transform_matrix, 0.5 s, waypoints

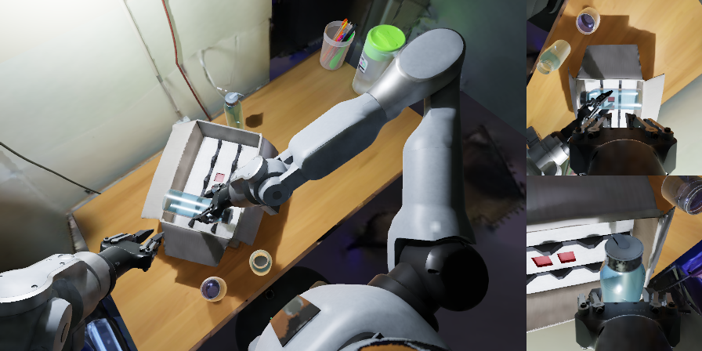R 427 15 220, 43 52 -74, -58 79 22, 65. L 374 115 390, 31 -41 -86, 80 60 1, 23. Camera 147 11 963, 30 -25 -92, -63 -77 0
right matrix: -0.690 -0.580 0.433 0.427 -0.334 0.786 0.521 0.015 -0.642 0.215 -0.736 0.220; gripper: 0.065
left matrix: -0.513 0.799 0.314 0.374 0.687 0.601 -0.408 0.115 -0.515 0.006 -0.857 0.390; gripper: 0.023

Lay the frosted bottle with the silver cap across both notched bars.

right matrix: -0.695 -0.579 0.426 0.425 -0.337 0.786 0.518 0.014 -0.635 0.216 -0.742 0.179; gripper: 0.024
left matrix: -0.514 0.799 0.312 0.374 0.687 0.601 -0.408 0.115 -0.513 0.005 -0.858 0.390; gripper: 0.024
